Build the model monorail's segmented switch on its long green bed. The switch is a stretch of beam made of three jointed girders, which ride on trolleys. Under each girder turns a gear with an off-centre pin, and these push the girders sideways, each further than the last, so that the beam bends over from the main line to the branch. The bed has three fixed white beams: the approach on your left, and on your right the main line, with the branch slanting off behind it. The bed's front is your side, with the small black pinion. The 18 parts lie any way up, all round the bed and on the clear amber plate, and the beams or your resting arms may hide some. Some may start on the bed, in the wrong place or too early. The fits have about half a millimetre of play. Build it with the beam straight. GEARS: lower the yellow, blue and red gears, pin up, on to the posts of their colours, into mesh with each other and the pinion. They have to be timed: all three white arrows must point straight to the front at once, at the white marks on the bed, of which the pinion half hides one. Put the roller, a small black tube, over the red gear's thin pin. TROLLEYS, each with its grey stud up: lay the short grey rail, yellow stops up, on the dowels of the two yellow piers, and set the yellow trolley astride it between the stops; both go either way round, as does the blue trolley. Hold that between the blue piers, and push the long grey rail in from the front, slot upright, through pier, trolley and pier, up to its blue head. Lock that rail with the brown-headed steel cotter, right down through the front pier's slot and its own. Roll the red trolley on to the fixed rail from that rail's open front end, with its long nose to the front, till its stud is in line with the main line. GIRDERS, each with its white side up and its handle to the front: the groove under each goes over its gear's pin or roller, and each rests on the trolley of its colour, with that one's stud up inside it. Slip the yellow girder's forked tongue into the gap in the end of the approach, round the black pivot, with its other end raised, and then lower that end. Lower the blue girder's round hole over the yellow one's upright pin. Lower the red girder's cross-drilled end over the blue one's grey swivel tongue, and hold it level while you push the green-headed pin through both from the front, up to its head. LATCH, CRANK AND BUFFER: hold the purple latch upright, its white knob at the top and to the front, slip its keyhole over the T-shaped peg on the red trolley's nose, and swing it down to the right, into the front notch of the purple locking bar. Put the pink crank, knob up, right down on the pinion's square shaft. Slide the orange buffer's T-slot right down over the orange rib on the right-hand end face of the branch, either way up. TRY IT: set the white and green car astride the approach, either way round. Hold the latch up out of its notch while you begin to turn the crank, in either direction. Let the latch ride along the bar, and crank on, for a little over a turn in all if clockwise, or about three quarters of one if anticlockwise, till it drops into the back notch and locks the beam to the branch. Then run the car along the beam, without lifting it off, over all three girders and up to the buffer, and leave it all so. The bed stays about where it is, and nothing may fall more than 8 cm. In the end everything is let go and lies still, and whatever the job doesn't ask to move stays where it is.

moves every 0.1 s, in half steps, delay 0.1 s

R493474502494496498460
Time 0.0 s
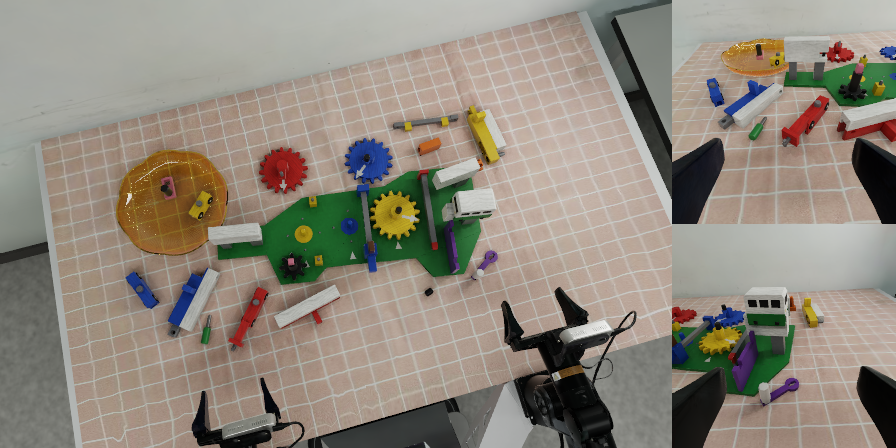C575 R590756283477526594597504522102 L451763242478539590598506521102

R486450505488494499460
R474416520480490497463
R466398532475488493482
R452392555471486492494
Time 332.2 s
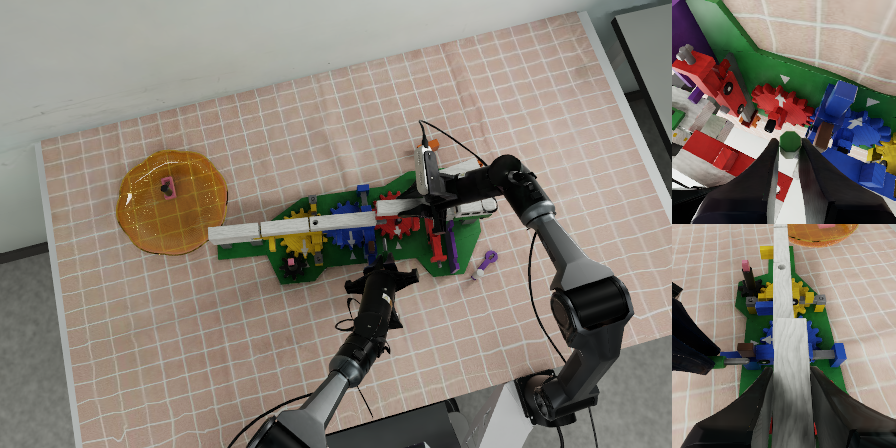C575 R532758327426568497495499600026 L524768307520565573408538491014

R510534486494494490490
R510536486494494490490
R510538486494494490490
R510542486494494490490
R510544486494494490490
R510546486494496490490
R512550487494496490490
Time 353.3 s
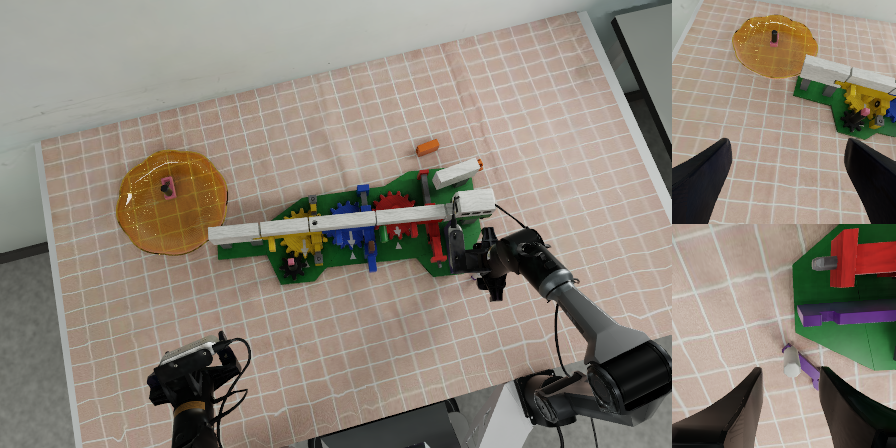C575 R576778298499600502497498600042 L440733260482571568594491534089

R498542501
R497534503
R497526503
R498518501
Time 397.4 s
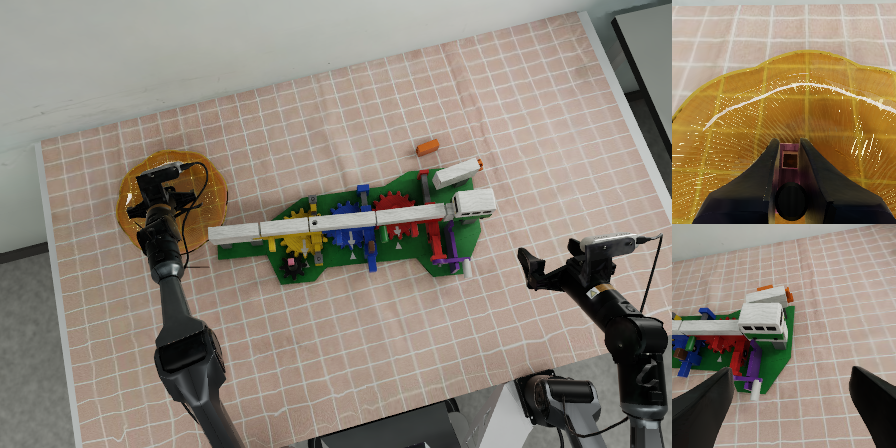C575 R590732301479569569598512517089 L400788346474575561595507531013

L452372433518498542490
L476356450532512542490
L533350478548532530490
L578348496559548520490
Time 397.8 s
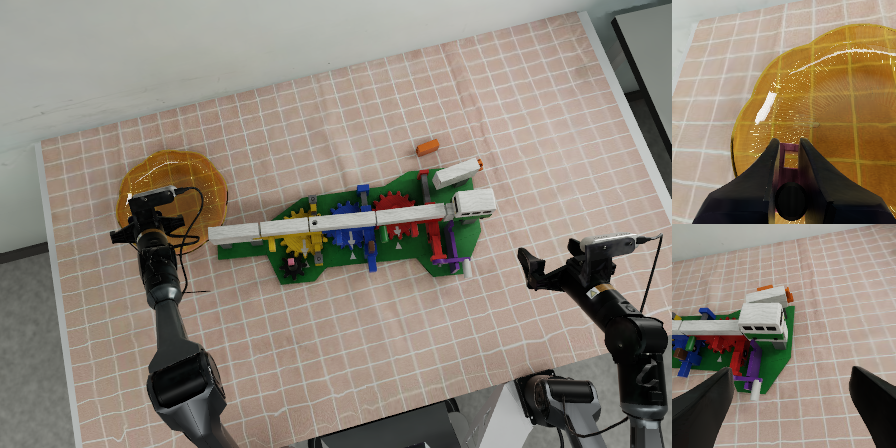C575 R590732301479569569598512517089 L395778331460569560592526531013

L603390478544552506490
L616430453524552496490
L611474428504546493490
L603498418496538491490
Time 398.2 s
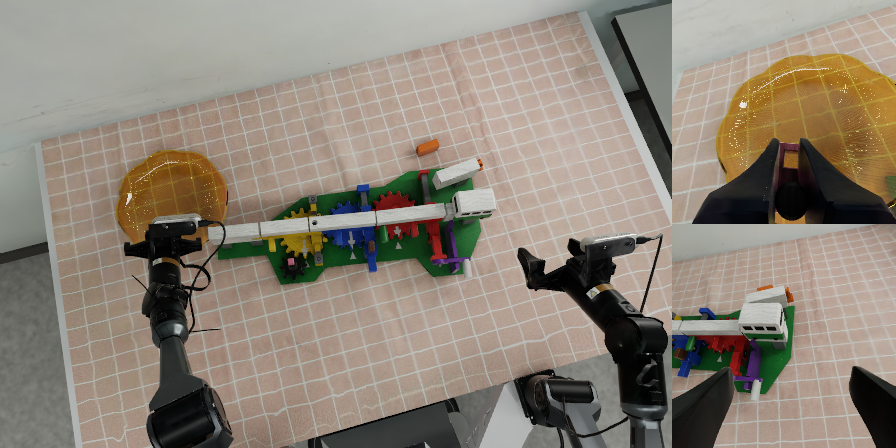C575 R590732301479569569598512517089 L411770322477560577596525510013

L599510417495536486490
L599514417496534484490
L597512425499532481490
L595510431501530480490
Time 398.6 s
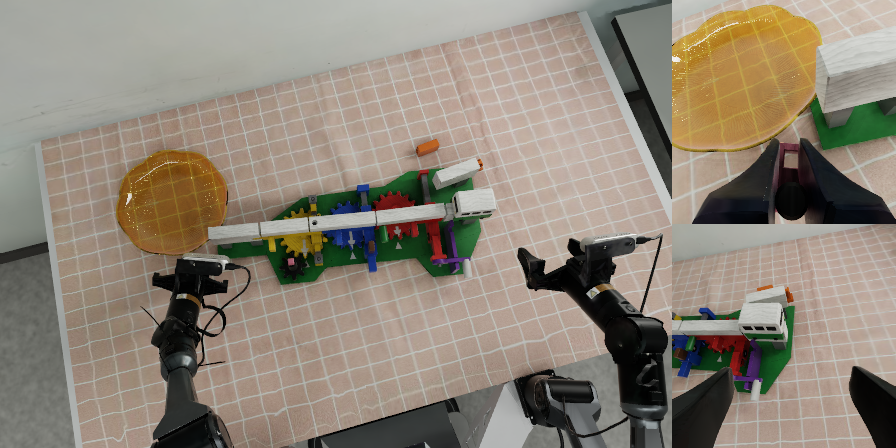C575 R590732301479569569598512517089 L427779305496569572598516490013

L588502443503526480490
L580496449507524483490
L563494465510520486490
L549494478513516489490
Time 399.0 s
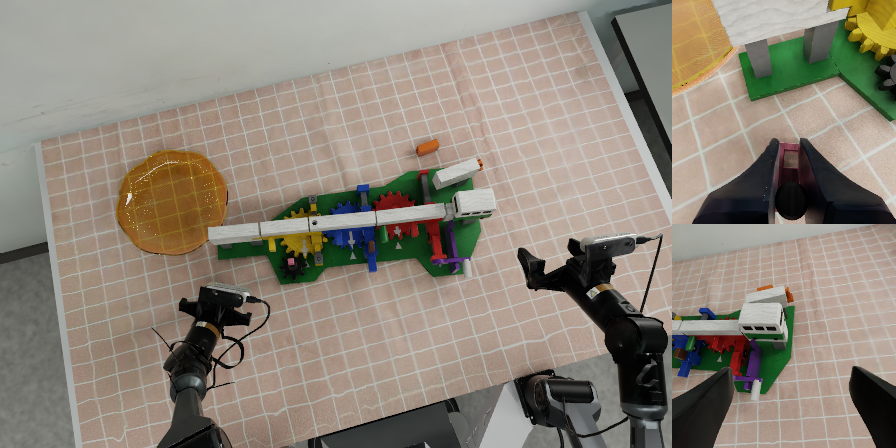C575 R590732301479569569598512517089 L443787289515573566597502476013

L529492500514510493490
L512494516516506496490
L504488524515504498490
L502480523513502499490
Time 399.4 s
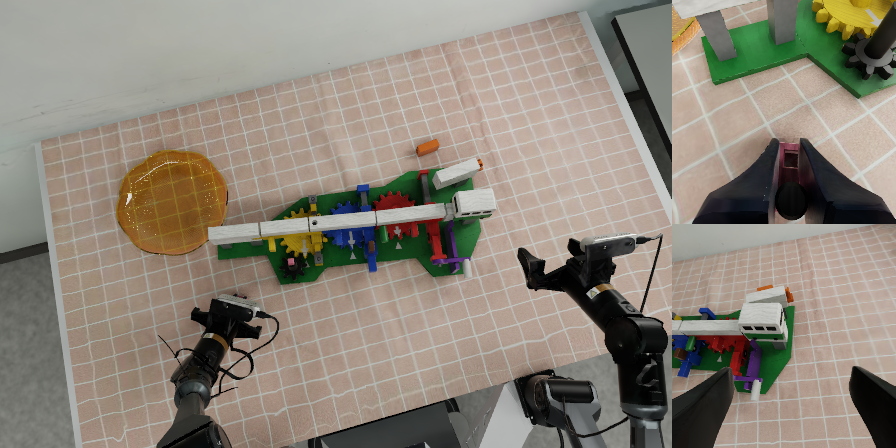C575 R590732301479569569598512517089 L447790287520572567596500472013

L499480518511502499490
L498480516509502498490
L498480516508500500490
L500480516509502498490
L500482516508502500490
L498482516508500500490
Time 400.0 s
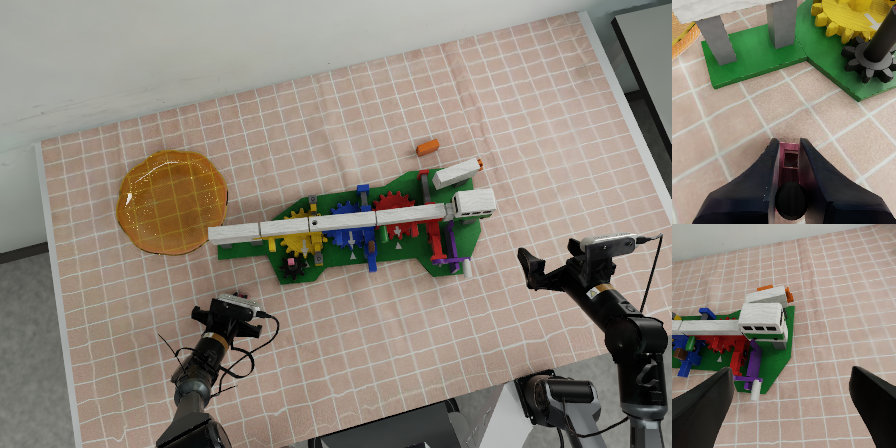C575 R590732301479569569598512517089 L447790287520571568596500471013

L497486512506500500490
L497488510
L498492506
L497494503
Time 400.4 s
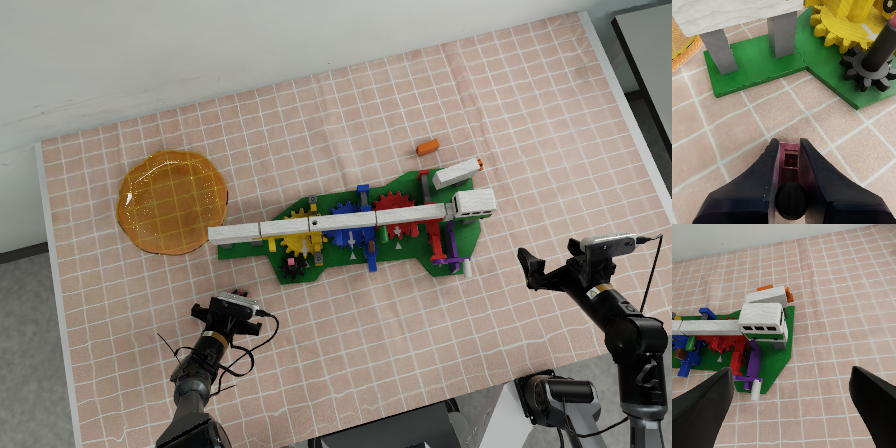C575 R590732301479569569598512517089 L447788289521569569596500471013

L498496501
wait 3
L498502499
L496506501
L496510501502500501490
L496514499
L499518498
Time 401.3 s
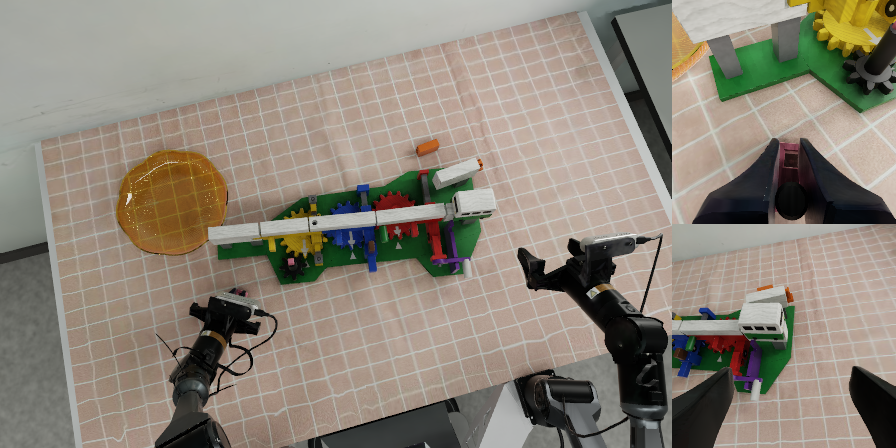C575 R590732301479569569598512517089 L446788290520568571596502471013

L501520496
L503518495
L503514495
L504512493
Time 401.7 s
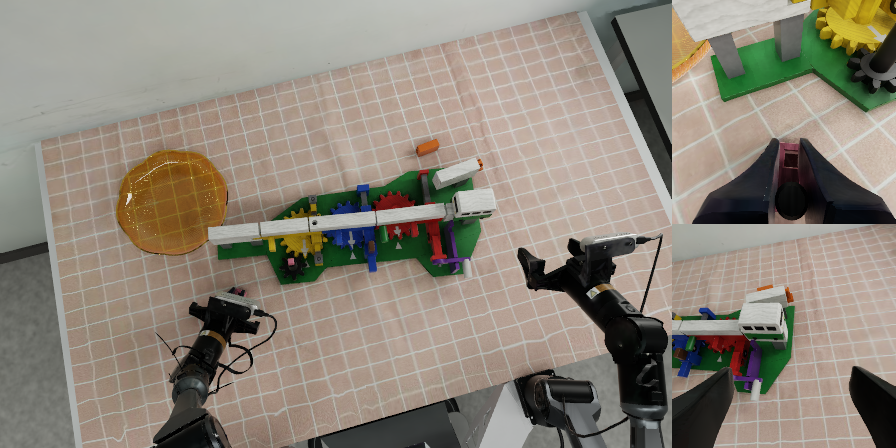C575 R590732301479569569598512517089 L446789290520567571596503471013

L504512493
L504512493
L504512493
L503508495
L503506497
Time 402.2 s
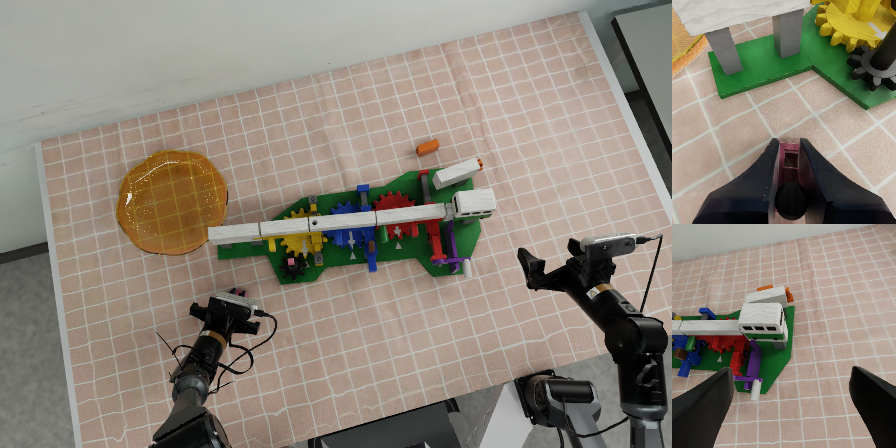C575 R590732301479569569598512517089 L446790290520568571596502471013

L501504496
L501504496
L501504496
L501504496
L501504496
L501504498
L501504498
L501504498
L501504498
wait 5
L500500500
hold
hold
hold
L498500499500500500526
L498500499500500500526
L500498500500500500518
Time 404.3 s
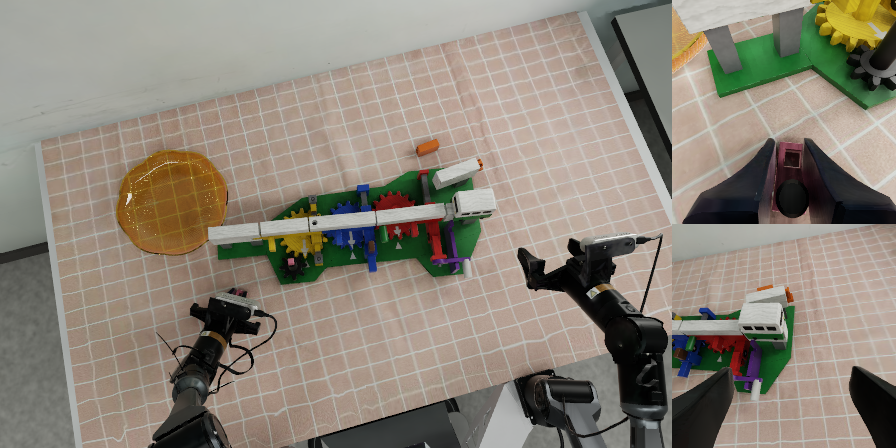C575 R590732301479569569598512517089 L446790289520568571596501472028

L499496502
L500490506
L500490508
L500490508
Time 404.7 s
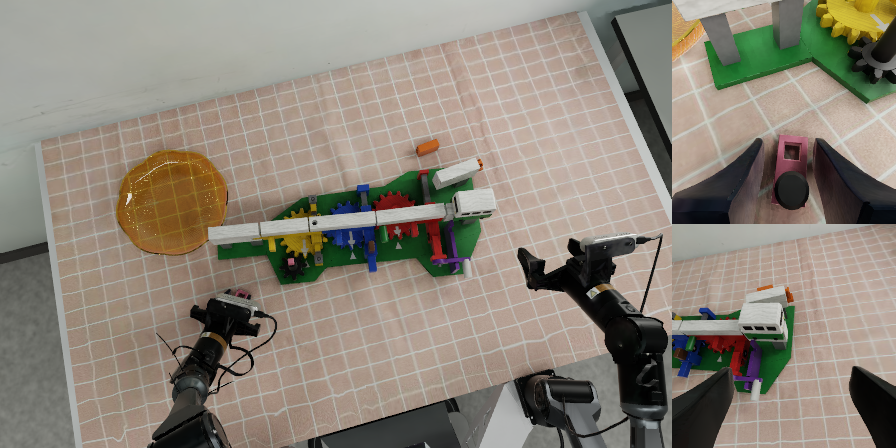C575 R590732301479569569598512517089 L446791289520569569596500472037

L500490508
L500490506
L493474488
L488456468
L476434435505490503500
L470424411504480507500
L464422389507462512512
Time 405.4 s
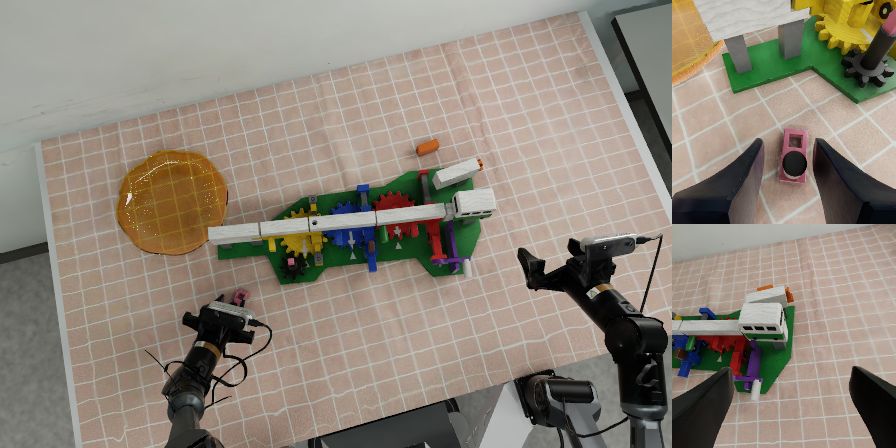C575 R590732301479569569598512517089 L443782283517567573596503474037

L460426373508450517512
L438420417515448521506
L420412468521454522500
L404394509529460524500
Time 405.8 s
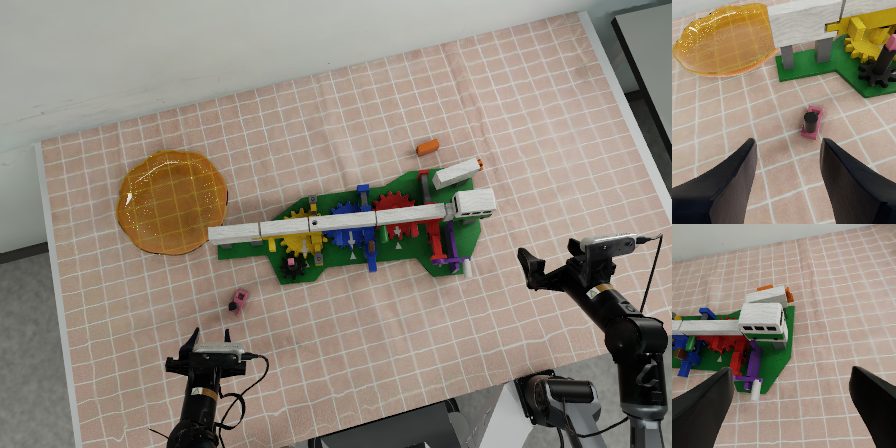C575 R590732301479569569598512517089 L435766267490559580599516501049

L400378527533464523500
L399362529535464524500
L404356524535466522500
L413350514536466520500
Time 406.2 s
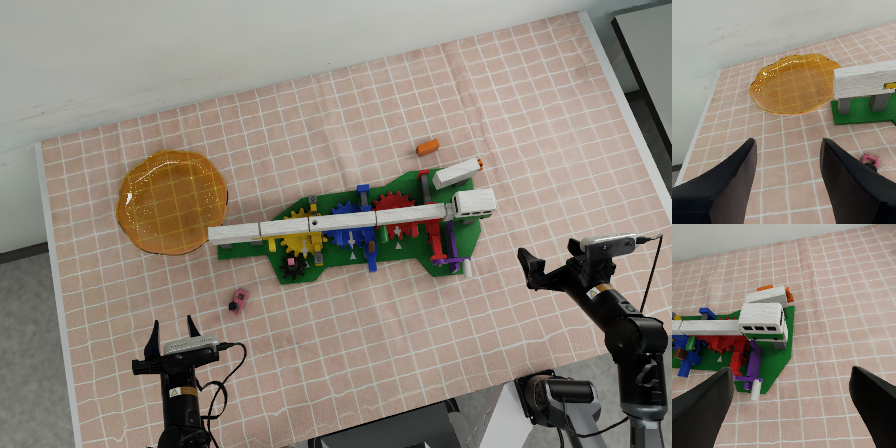C575 R590732301479569569598512517089 L420744273468540586594526523049

L419348507537466518500
L427344495537468516500
L435344487536468514500
L448340478537472510500
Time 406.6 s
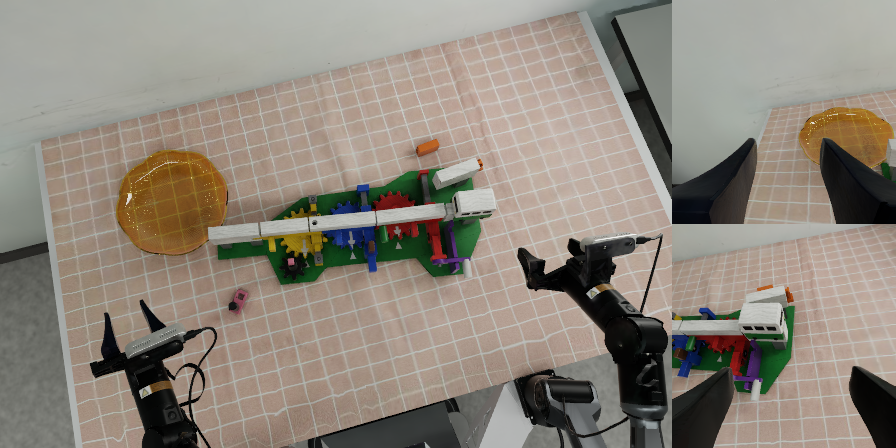C575 R590732301479569569598512517089 L408719275451517585585528544049

L454340471539472509500
L466340464540474507500
L472340457540476505500
L485350455537480502500
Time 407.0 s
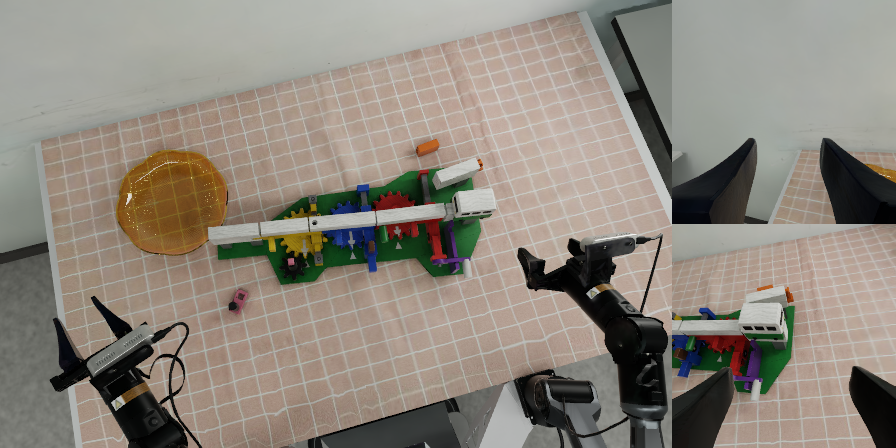C575 R590732301479569569598512517089 L402695271440497580578522559049

L496360455535484501500
L496462499498492508500
L493558542463498515500
L486636546441496496500
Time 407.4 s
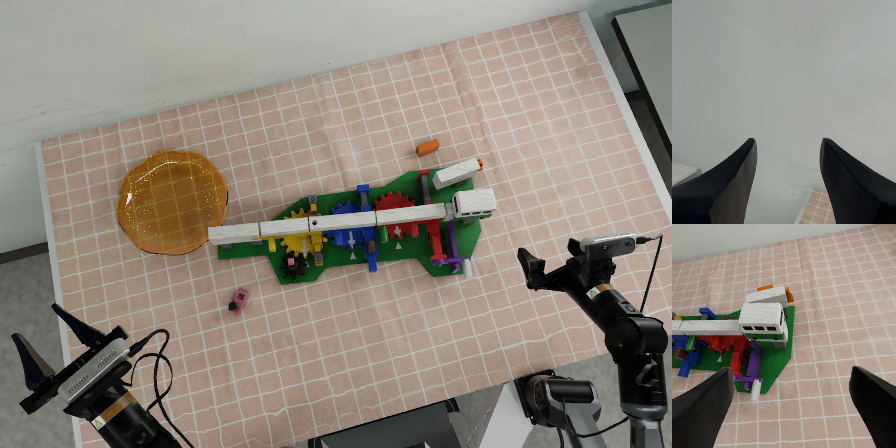C575 R590732301479569569598512517089 L402677268435485575572520566049

L476672527436492475500
L479694502436488454500
L490688485437486450500
L511684482432496459500
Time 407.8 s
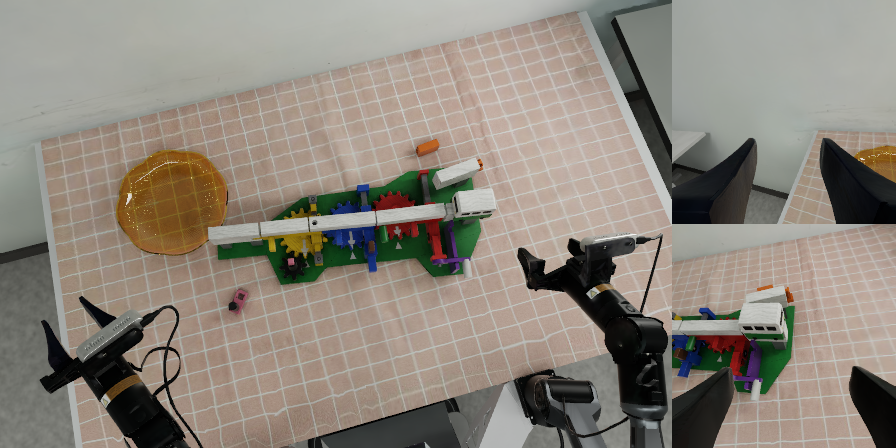C575 R590732301479569569598512517089 L399702271433518572573530561049

L526684486426506466500
L546680483423518471500
L558676478422524473500
L570664469424532473500
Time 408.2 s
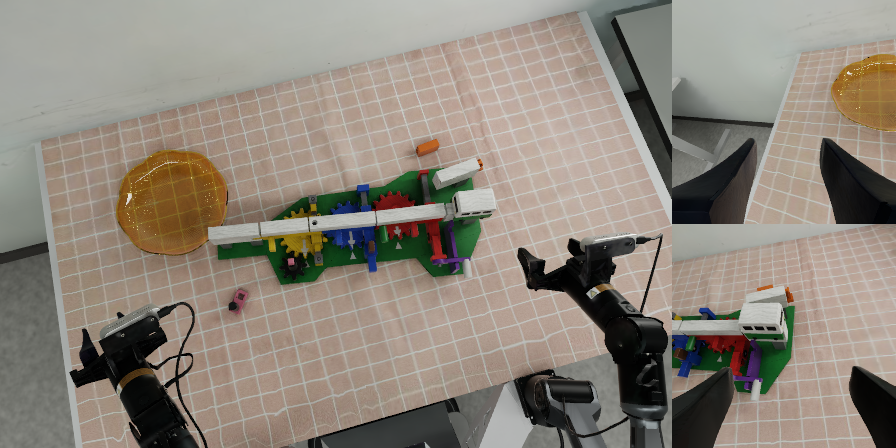C575 R590732301479569569598512517089 L403729267441555559581537545049

L580654464427536472500
L591640454430542469500
L597630448432544467500
L605616439435546464500
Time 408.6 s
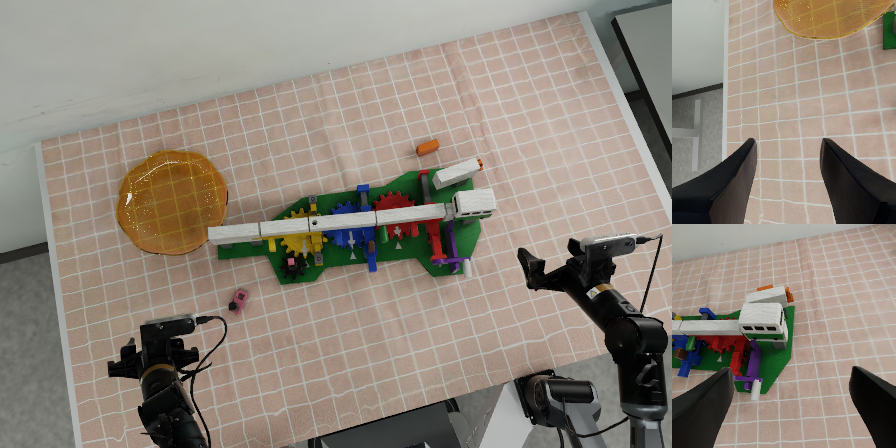C575 R590732301479569569598512517089 L415751262462583541592536513049

L609606434438548462500
L605590458450546464500
L597576487462544465500
L574564547483530471500
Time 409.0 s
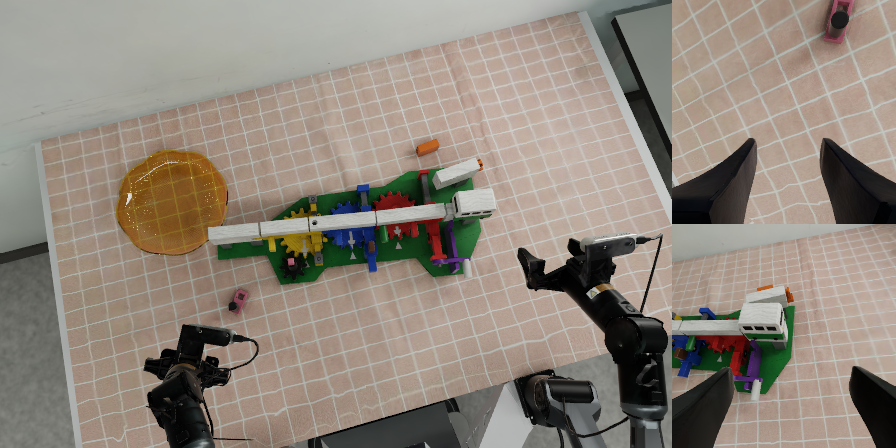C575 R590732301479569569598512517089 L432768254489598519596515477049

L555554594499516475500
L541546617510506480500
L537542618514502485500
L534538598511500489500
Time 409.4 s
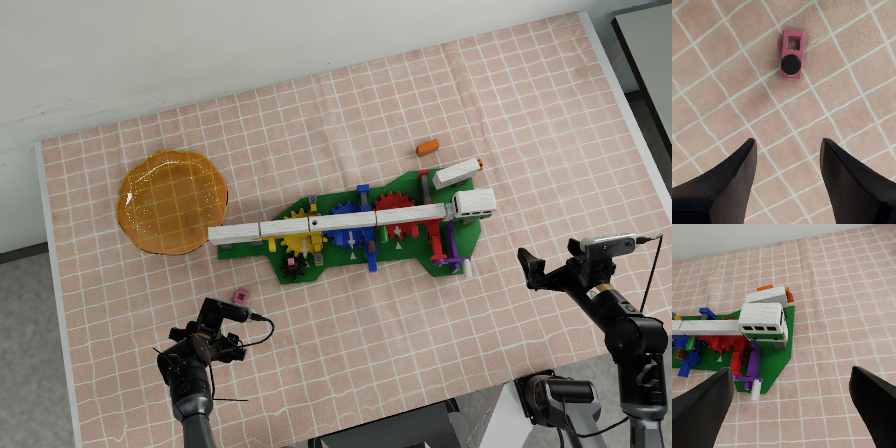C575 R590732301479569569598512517089 L439776268502598519596504471049

L531536583509500490500
L525530561506500491500
L520526547506500493500
L515516529
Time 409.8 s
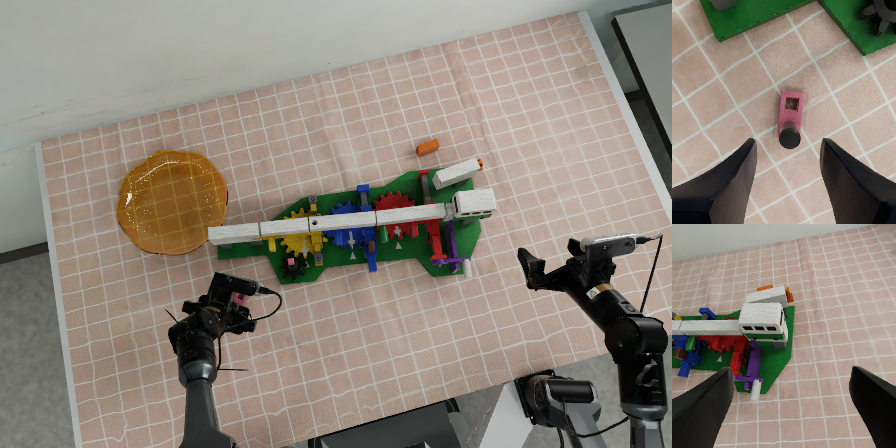C575 R590732301479569569598512517089 L444782282506597524596501472049

L510510515
L507504506
L505504503
L506504502
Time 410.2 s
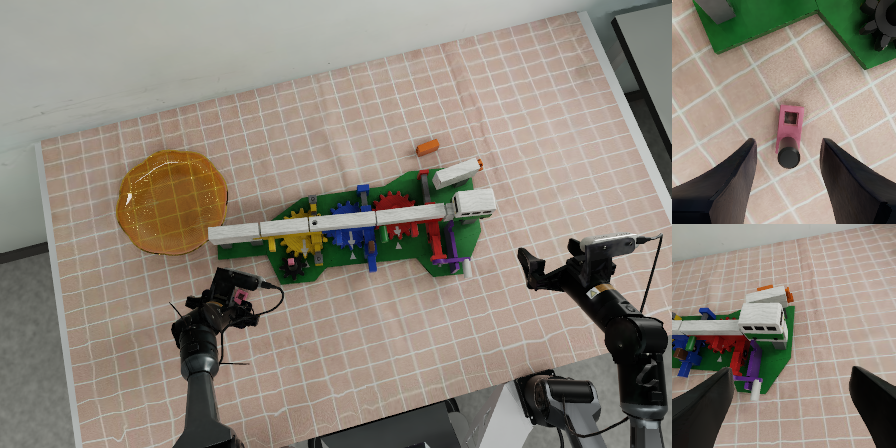C575 R590732301479569569598512517089 L444783283507596525596501472049

L506504502
L504502501
hold
hold
hold
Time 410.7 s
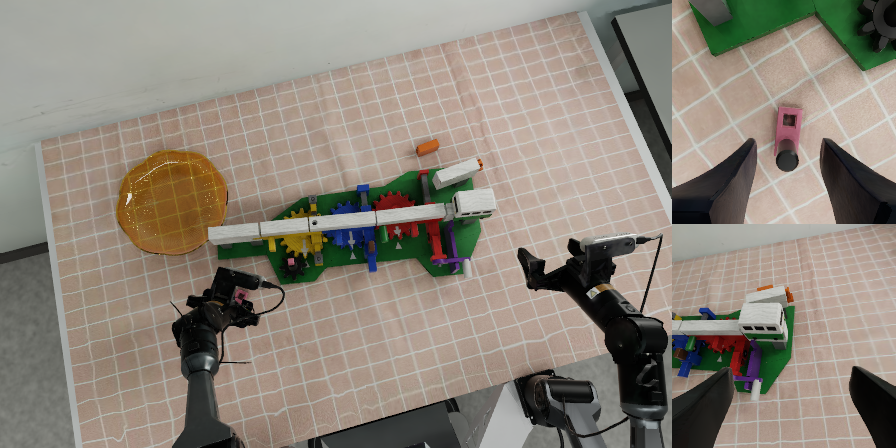C575 R590732301479569569598512517089 L445783284507596525596500471049

hold
L503516505498512501500
L505530512495524503500
L505538514497520503500
L505540512499512502500
L504532509
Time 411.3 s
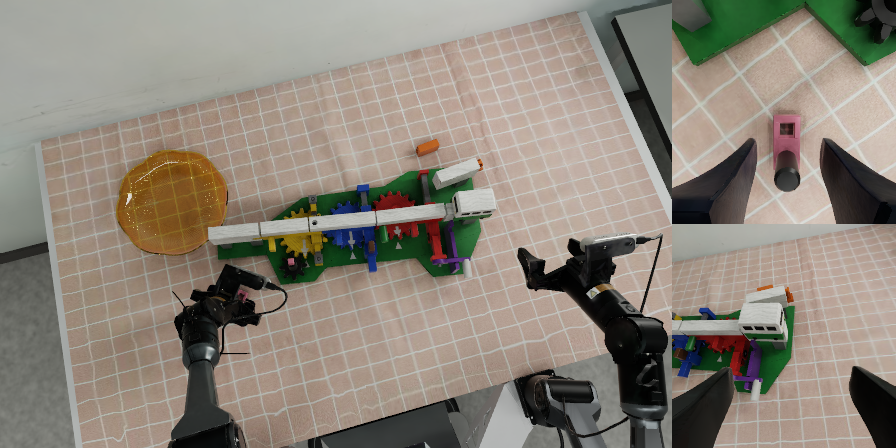C575 R590732301479569569598512517089 L446788285509597523592501461049

L502526507
L501520502
L501516498
L501510496
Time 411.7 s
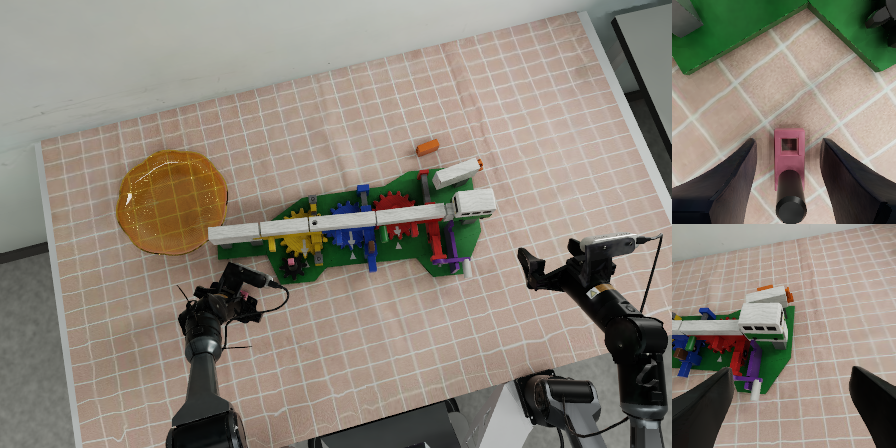C575 R590732301479569569598512517089 L446791287509597524592501461049

L502506494
L502506494
L500506494
L500506494
L500504494
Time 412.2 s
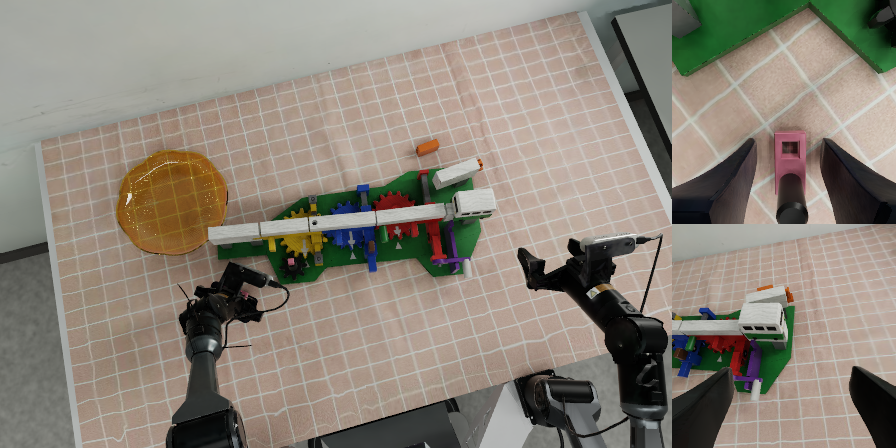C575 R590732301479569569598512517089 L446792287509597524592501461049

L500502494498498499460
L501502496498498499460
L501500498498500499466
L501500498500500500477
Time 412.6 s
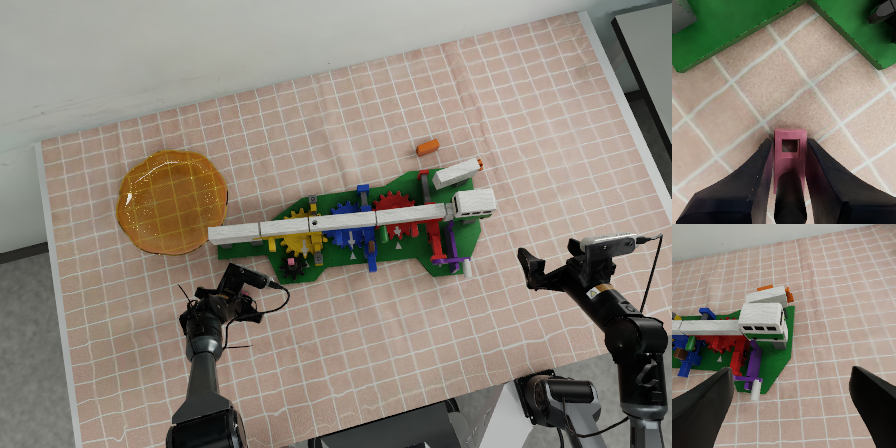C575 R590732301479569569598512517089 L446792287509597523592501461024

L501500498500500500477
L501500498500500500477
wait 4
L500474500
L502448499
L522418516496492499490
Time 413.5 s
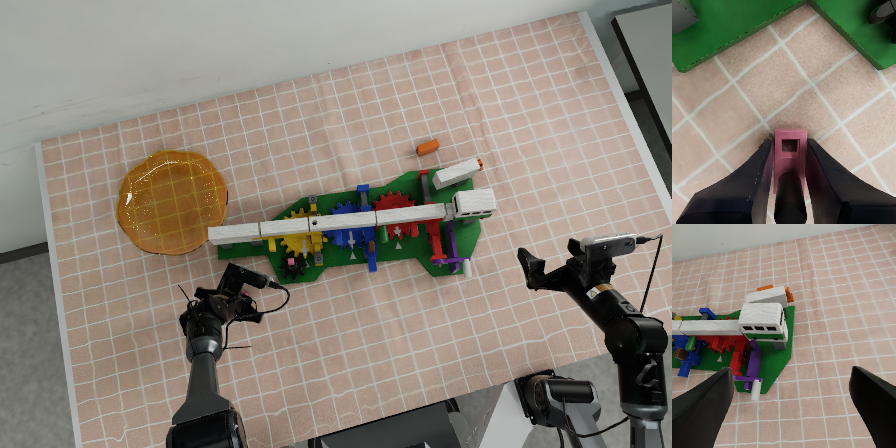C575 R590732301479569569598512517089 L446791286509597523592501461023

L540396536494484498490
L561394552496470499490
L571400552496460501490
L576420549499454504490
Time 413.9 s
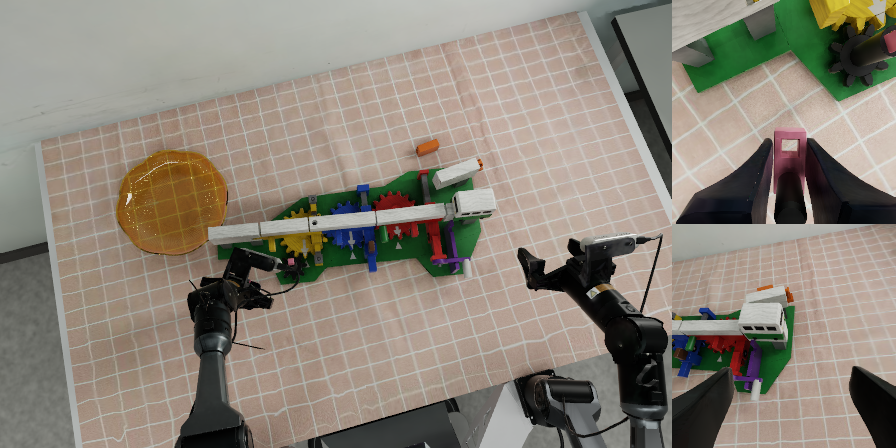C575 R590732301479569569598512517089 L454778291508598520596499470023

L574432549503452505490
L569452544505454503490
L564466538506456502490
L558480532508462500490
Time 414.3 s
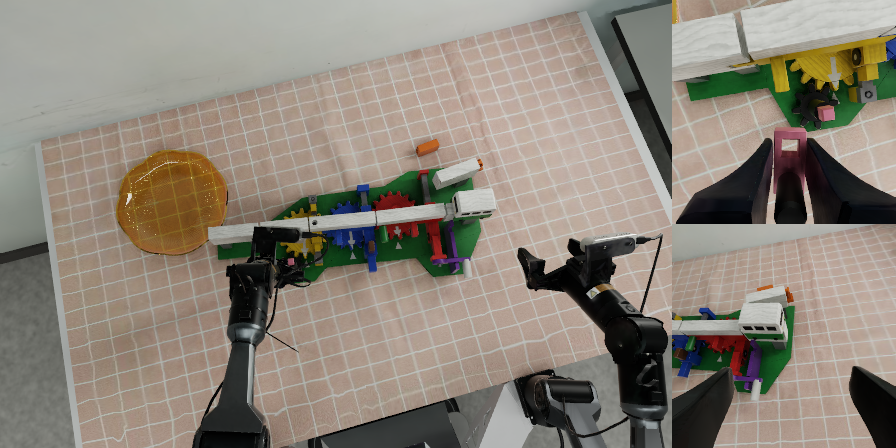C575 R590732301479569569598512517089 L468768299500598522600501498023

L550488528508468500490
L531504523506480502490
L514518518506488502490
L502512515506494502490
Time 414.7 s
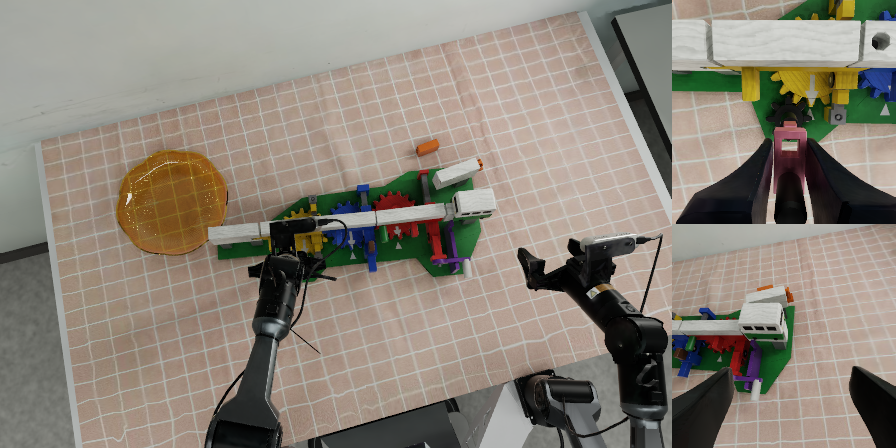C575 R590732301479569569598512517089 L475768301496597523599501511023

L501504513506498502490
L499498510
L499496510
L500494508
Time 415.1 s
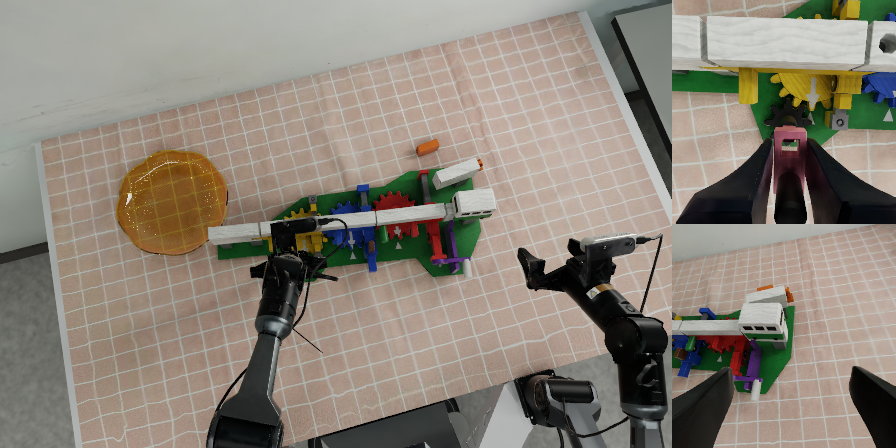C575 R590732301479569569598512517089 L475770302496597524599501513023

L500494508
L500496508
L500496506
L500496506
L501496504
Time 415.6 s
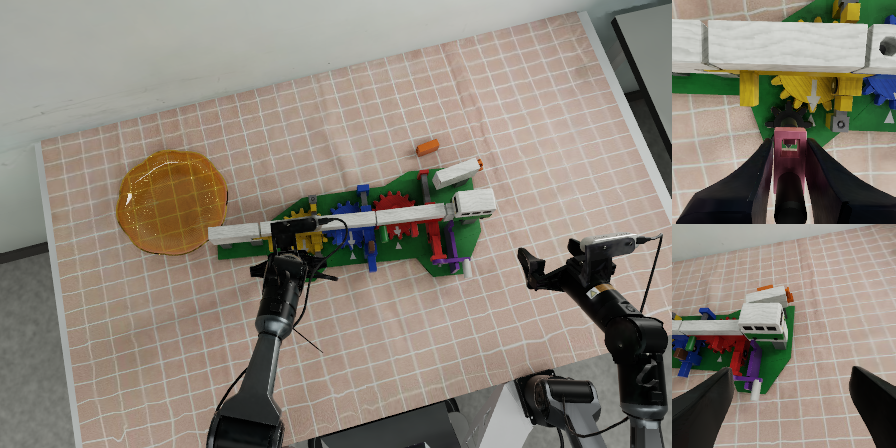C575 R590732301479569569598512517090 L475770302495597525599502512023

L501496504
L501498502
hold
hold
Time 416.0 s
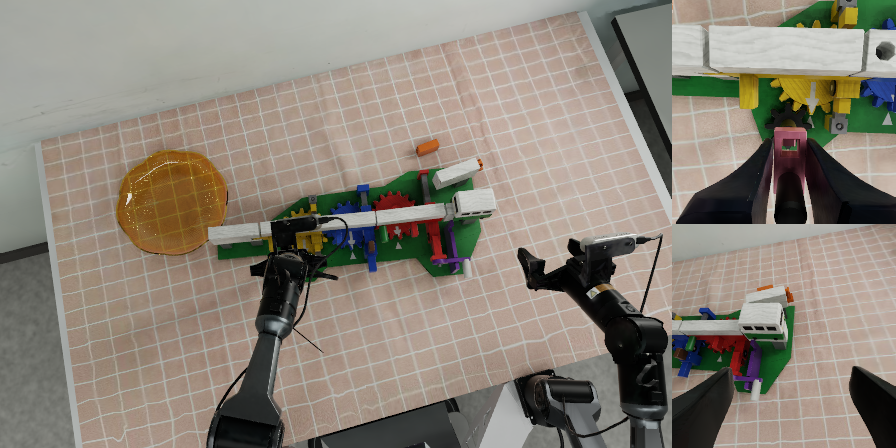C575 R590732301479569569598512517090 L475770303495597525599502513023

hold
L500506500
L500512500
L501514498498498499490
L499516496
L500518494
L498520493
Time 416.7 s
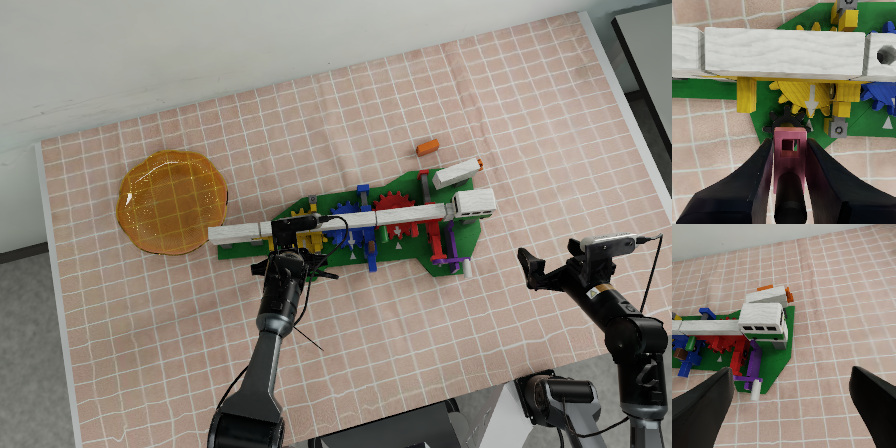C575 R590732301479569569598512517090 L475771304495596526599501513023

L498524493
L498524493
L498526491
L497532489
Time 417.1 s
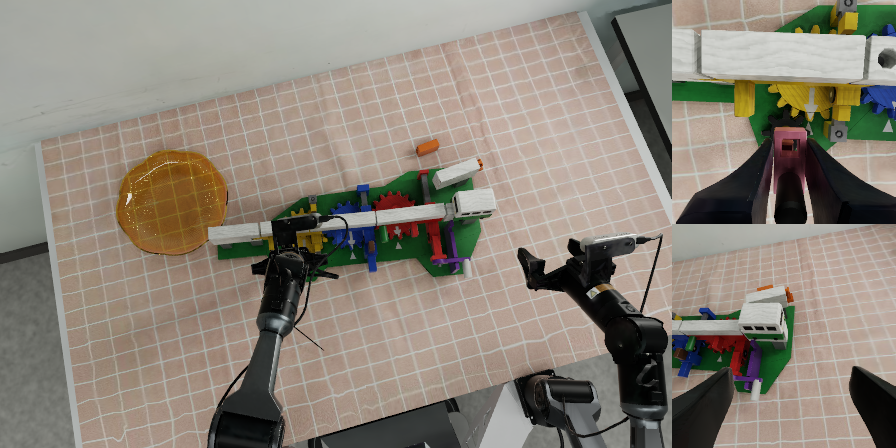C575 R590732301479569569598512517090 L476772305496596527599501513023

L497534487
L500500500500500500490
hold
L499504498
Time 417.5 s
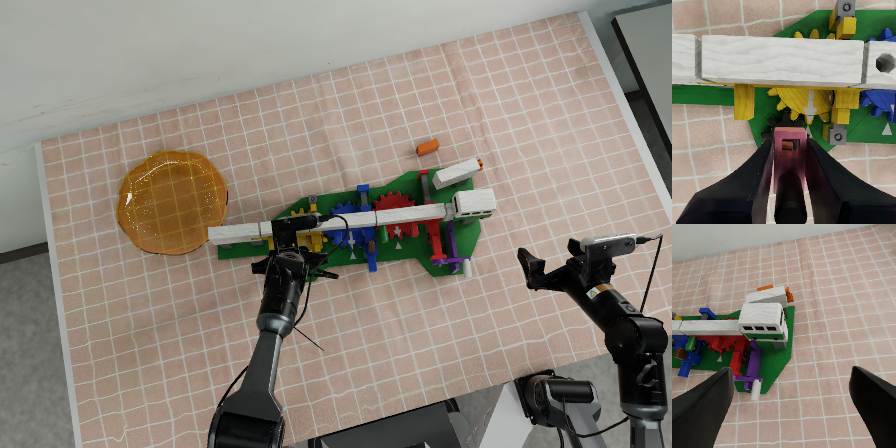C575 R590732301479569569598512517090 L476772305496596529599501513023

L499504498
L495500486494502500490
L492494475489506501490
L492490477489506501490
L493486481491502502490
L495486488
L496488491
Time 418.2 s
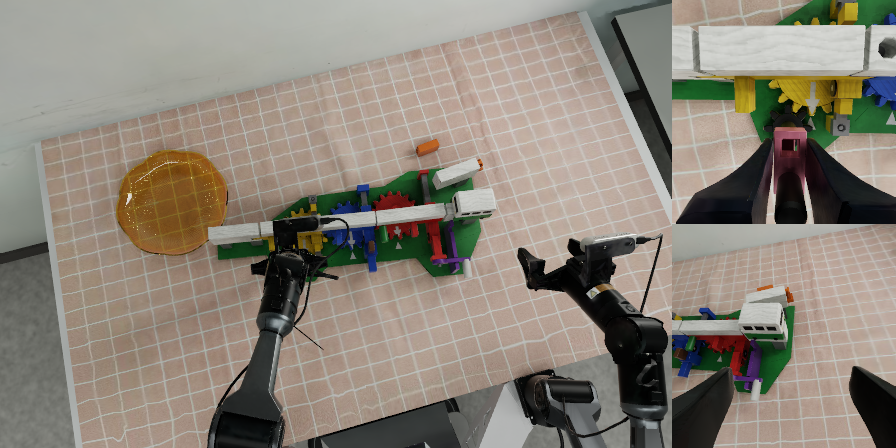C575 R590732301479569569598512517090 L475771303495597525599503510023

L496494493
L494500492
L494498492
L494498492
L494498492
L494498492
L494498492
L496498493
L497498495
L497498495
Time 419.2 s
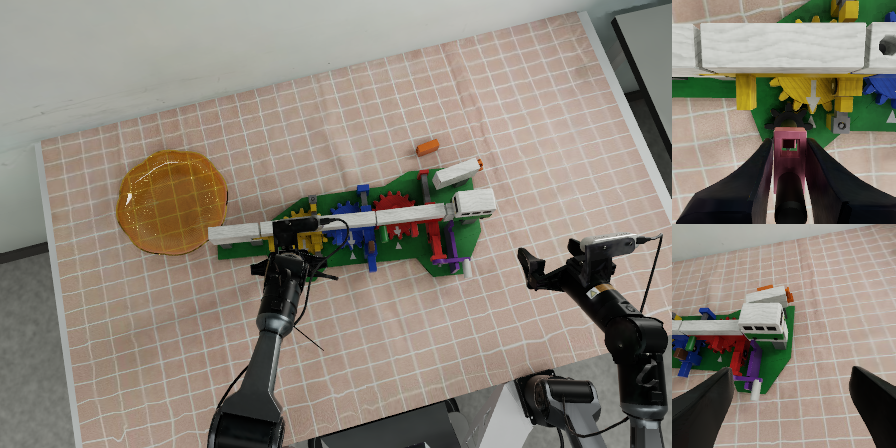C575 R590732301479569569598512517090 L475771303495597524599503510023

L497498497
hold
hold
hold
